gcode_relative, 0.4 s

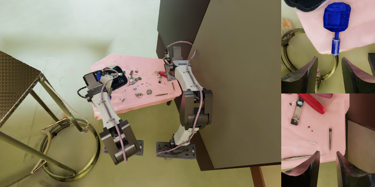R 395 -113 97, 49 -4 -87, 21 -96 16, 27. L 219 285 94, 43 14 -89, -14 -97 -22, 40. Camera -136 42 906, 46 3 -89, 7 -100 0

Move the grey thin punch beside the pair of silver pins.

T1 G91 G1 X-0.2 Y1.2 Z-0.6 A0.0 B-0.2 C0.4 S28.0
T2 G91 G1 X0.0 Y0.0 Z0.0 A0.0 B0.0 C0.0 S39.6
